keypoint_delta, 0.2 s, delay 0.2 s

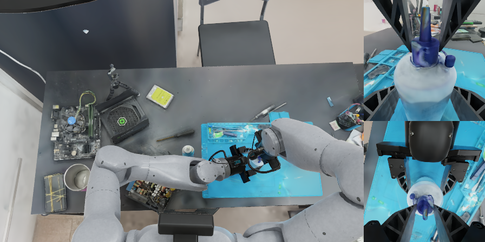R 275 1072 215, -1 100 0, -36 -1 93, 21. L 278 1145 217, 87 38 31, 33 0 -94, 59. Camera 1197, -1 95 31, 100 1 0

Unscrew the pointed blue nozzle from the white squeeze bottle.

R502497499512500524488500474 L500500499498500507504500491
